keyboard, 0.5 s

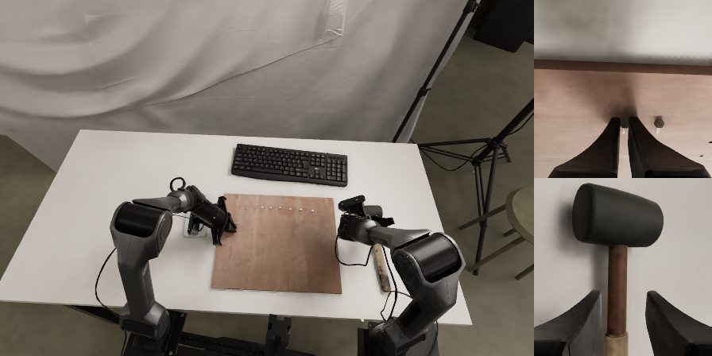R 337 874 404, 52 77 36, 83 -56 0, 32. L -107 921 418, 47 88 -1, 2 -1 100, 6. Camera 946, 1 83 56, 100 -1 0

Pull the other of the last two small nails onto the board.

L> r1 w1 x6
